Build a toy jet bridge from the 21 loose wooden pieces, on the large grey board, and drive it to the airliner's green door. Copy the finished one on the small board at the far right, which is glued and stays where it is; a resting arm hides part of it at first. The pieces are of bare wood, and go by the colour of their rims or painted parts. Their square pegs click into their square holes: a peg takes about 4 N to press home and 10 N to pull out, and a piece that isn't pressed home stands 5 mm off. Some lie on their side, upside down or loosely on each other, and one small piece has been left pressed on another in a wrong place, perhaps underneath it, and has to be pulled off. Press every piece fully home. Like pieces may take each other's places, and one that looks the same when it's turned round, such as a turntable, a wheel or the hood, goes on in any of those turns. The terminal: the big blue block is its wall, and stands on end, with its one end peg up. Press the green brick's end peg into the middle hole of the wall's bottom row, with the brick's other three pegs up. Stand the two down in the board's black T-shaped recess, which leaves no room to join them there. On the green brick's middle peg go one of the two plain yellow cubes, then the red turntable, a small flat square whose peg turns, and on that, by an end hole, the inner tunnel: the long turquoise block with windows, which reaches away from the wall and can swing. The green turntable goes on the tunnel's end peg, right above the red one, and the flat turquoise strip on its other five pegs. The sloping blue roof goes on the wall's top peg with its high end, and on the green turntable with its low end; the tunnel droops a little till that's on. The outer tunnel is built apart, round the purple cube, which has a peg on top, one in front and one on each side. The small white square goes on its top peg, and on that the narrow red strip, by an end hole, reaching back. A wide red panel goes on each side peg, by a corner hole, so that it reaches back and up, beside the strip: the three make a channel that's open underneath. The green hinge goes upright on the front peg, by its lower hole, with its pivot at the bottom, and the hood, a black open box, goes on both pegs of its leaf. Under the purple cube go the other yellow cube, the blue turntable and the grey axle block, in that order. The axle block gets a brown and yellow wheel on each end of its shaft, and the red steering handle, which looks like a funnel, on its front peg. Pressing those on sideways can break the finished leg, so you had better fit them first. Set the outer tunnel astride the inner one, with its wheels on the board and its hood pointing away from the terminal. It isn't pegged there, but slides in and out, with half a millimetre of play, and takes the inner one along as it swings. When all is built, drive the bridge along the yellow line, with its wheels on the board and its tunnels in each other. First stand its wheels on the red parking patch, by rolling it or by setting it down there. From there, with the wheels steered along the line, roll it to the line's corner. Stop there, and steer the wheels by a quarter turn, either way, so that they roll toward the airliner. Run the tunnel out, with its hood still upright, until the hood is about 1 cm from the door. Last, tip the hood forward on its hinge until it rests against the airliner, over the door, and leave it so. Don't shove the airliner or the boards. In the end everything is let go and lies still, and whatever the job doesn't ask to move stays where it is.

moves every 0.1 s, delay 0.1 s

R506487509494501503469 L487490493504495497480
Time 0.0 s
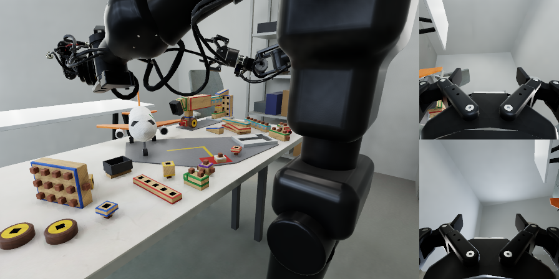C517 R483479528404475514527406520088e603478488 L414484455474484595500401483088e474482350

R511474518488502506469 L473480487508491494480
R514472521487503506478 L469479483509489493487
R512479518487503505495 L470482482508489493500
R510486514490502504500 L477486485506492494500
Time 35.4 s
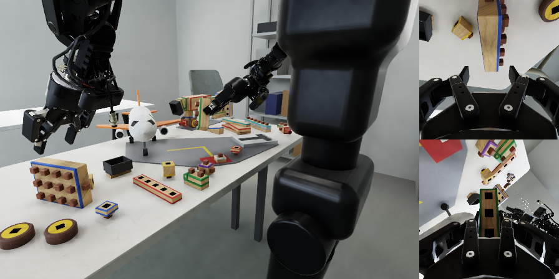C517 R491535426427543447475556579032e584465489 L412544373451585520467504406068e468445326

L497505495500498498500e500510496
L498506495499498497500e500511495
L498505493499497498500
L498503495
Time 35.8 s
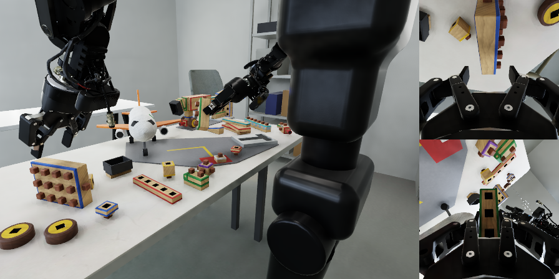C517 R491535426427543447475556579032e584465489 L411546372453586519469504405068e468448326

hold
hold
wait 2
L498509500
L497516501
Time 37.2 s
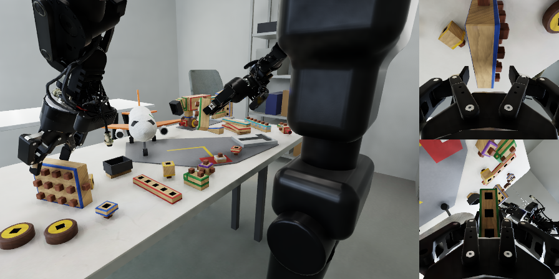C517 R491535426427543447475556579032e584465489 L409555373453586518470504405068e468456328

L499508501
L499505501e502509497
L499502500501501500460e502507495
L501501498501500500460
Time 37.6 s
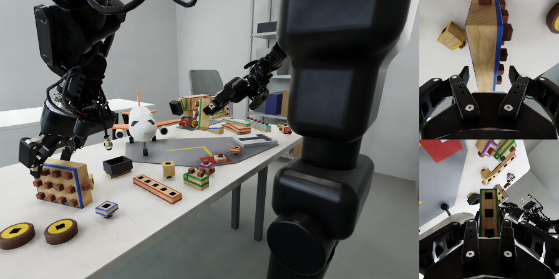C517 R491535426427543447475556579032e584465489 L409557374453586520469505405050e468459329

L500500496499500500460
L499500498499500500460
L499500499500500500460
L499500499500500500460
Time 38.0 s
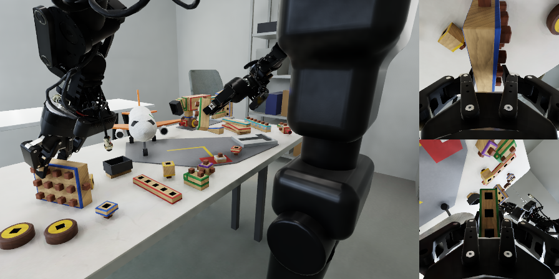C517 R491535426427543447475556579032e584465489 L409557373453586519469505405044e468458328

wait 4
R500499501 L500485501500500501490
R500497503 L500470503500501501490
R500496504 L498468504
R499497504 L497469512502505505490
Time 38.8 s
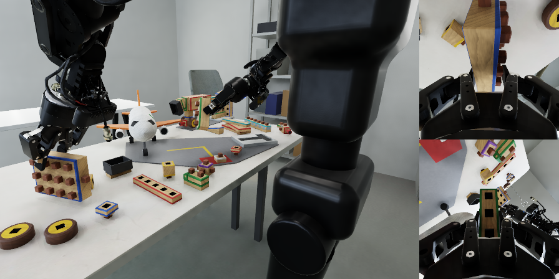C517 R491534427427543446475556579032e585465489 L409548374452586520467504406044e468454325

R500499502 L499469519503510507490
L499470522503510507490
L499471522503510508490
L501470525503512508490
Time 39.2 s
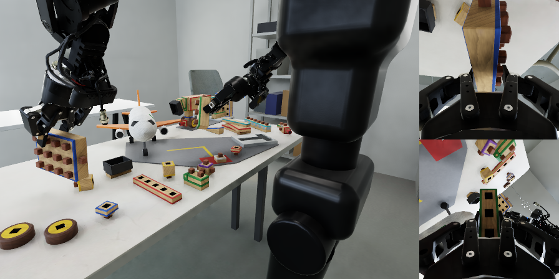C517 R491534427427543446475556579032e585464489 L409539381448581529455503411044e469450323

L502475521503510507490
L503476522503510507490
L505474526503512508490
L504478521503510506490
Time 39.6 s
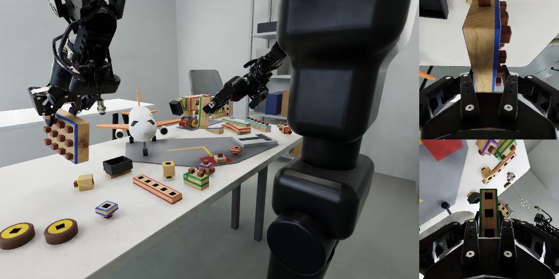C517 R491534427427543446475556579032e585464489 L410530391446574540440500420044e470447321

L505479521503510506490
L507477525502512508490
L507481521502510506490
L508482521503510506490
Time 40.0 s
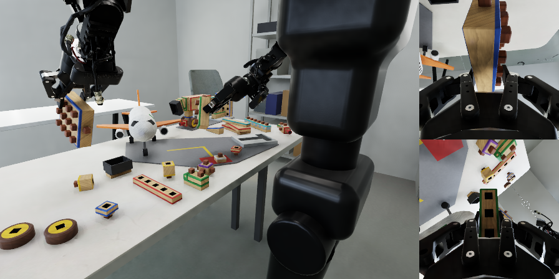C517 R491534427427543446475556579032e585464489 L412522399447568550429497430044e470446321

L510479524503513508490
L509484520502510505490
L510484519502510505490
L514481524502514508490
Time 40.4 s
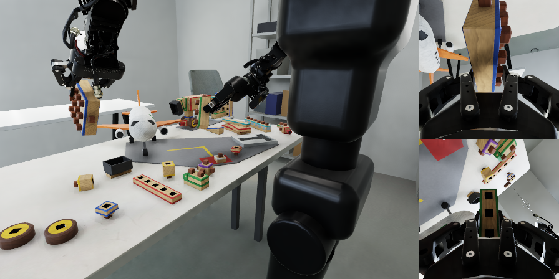C517 R491534427427543446475556579032e585464489 L415516407450563560419492441044e470445320

L511485518502510506490
L512487517502510505490
L516484522502514507490
L512487517502509505490
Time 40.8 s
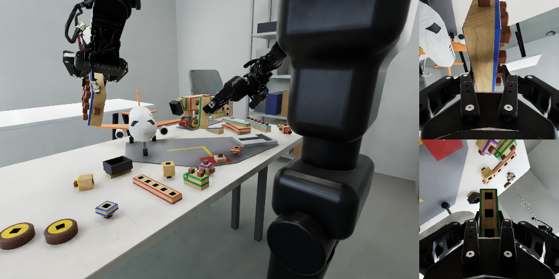C517 R491534427427543446475556579032e585464489 L422510417457556570411485458044e470444320

L513488516501509505490
L520485522501514507490
L526483527502518508490
L527485525501518508490
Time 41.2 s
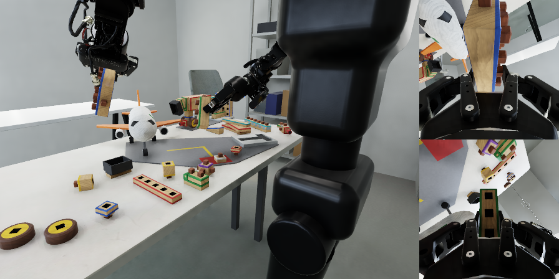C517 R491534427427543446475556579032e585464489 L428505424465552578406477473044e470443321

L527486522501517508490
L528486522501517508490
L529488520500517508490
L530489519500517509490e498503503
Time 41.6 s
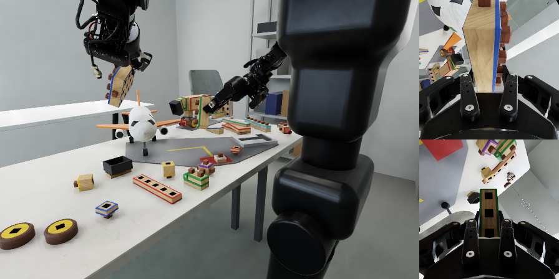C517 R491534427427543446475556579032e585464489 L439501432479550584406466497044e470442322

L530490518500517509490e498503503
L531493516500517507490
L531495514500518507490
L530495513499517508490
